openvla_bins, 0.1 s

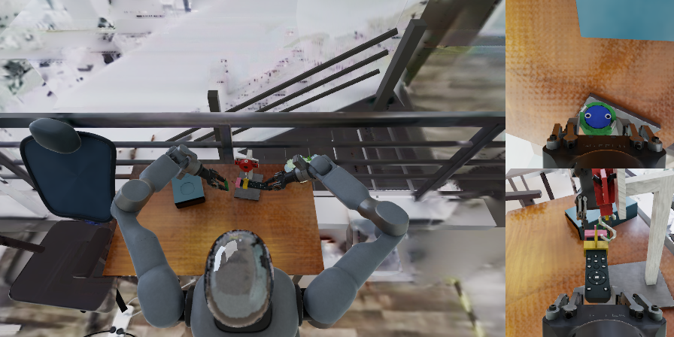R 58 84 1291, -77 32 55, 19 -71 68, 37. L -136 87 1366, 68 47 56, -16 -66 74, 52. Camera 1268, -1 -55 -84

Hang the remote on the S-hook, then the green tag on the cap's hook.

128 128 128 128 128 128 0 127 125 129 136 135 137 27
